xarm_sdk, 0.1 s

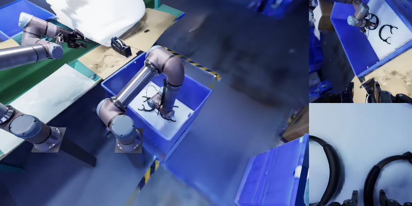R 409 -471 -314, 2 4 -100, -22 -97 -4, 40. L 532 37 316, 31 -69 -66, -9 67 -74, 39. Camera -303 -409 941, 53 0 -85, 1 -100 0
right.set_servo_cartesian([409.3, -470.7, -314.1, -177.7, -0.9, -12.7])
right.set_gripper_position(393)
left.set_servo_cartesian([531.5, 36.5, 316.1, -131.5, 8.5, -162.9])
left.set_gripper_position(383)

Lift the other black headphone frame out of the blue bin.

right.set_servo_cartesian([408.3, -470.6, -335.3, -177.7, -0.8, -12.9])
left.set_servo_cartesian([531.4, 36.5, 316.0, -131.4, 8.5, -162.8])
left.set_gripper_position(391)
